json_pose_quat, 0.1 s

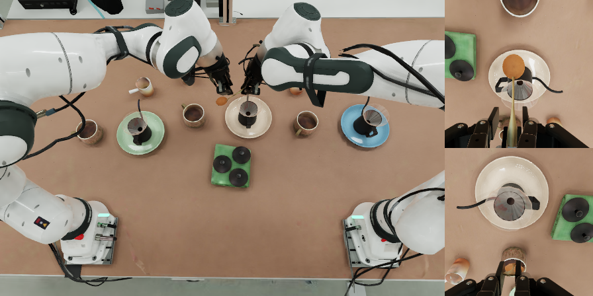R 421 -52 245, -1 34 -94, -100 -2 0, 17. L 420 1 257, 0 -34 -94, 100 2 0, 34. Camera -92 12 1041, 35 1 -94, 1 -100 -1
{"right": {"position": [0.421, -0.052, 0.245], "rotation": [0.120, -0.702, 0.691, 0.123], "gripper": 0.017}, "left": {"position": [0.420, 0.001, 0.257], "rotation": [0.120, 0.691, 0.702, -0.122], "gripper": 0.034}}

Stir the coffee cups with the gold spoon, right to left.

{"right": {"position": [0.421, -0.053, 0.246], "gripper": 0.000}, "left": {"position": [0.420, -0.001, 0.250], "rotation": [0.122, 0.691, 0.702, -0.123]}}
